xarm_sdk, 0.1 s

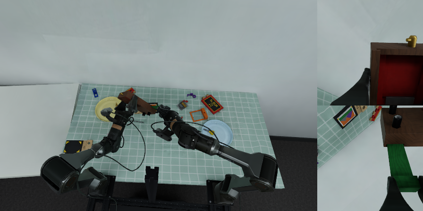R 279 12 317, 77 39 -50, 7 73 68, 29. L 329 174 305, 94 -26 21, -33 -62 72, 86. Camera -141 30 1025, 53 1 -85, 6 -100 3
right.set_servo_cartesian([279.1, 11.8, 317.2, 126.0, 32.3, 138.2])
right.set_gripper_position(251)
left.set_servo_cartesian([328.6, 173.6, 305.5, 73.6, -41.6, 85.9])
left.set_gripper_position(732)

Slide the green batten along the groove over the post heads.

right.set_servo_cartesian([280.9, 15.3, 314.4, 125.6, 32.2, 138.0])
right.set_gripper_position(147)
left.set_gripper_position(629)
